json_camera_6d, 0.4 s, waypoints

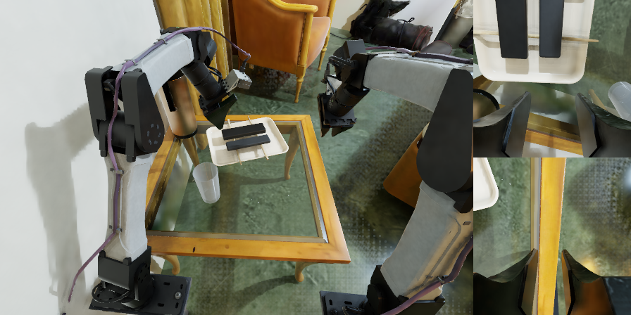R 270 -77 641, 5 24 97, 100 -3 -5, 28. L -55 -118 676, 48 52 71, 26 69 -68, 51. Camera 567, -5 -69 -73
{"right": {"position": [0.270, -0.077, 0.641], "rotation": [-0.018, -0.970, 0.243, 0.998, -0.030, -0.046], "gripper": 0.028}, "left": {"position": [-0.055, -0.118, 0.676], "rotation": [0.840, -0.506, -0.197, 0.257, 0.690, -0.676], "gripper": 0.051}}

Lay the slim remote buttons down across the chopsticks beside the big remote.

{"right": {"position": [0.270, -0.077, 0.641], "rotation": [-0.017, -0.970, 0.244, 0.998, -0.030, -0.048], "gripper": 0.028}, "left": {"position": [-0.059, -0.121, 0.651], "rotation": [0.840, -0.494, -0.226, 0.226, 0.696, -0.681], "gripper": 0.052}}
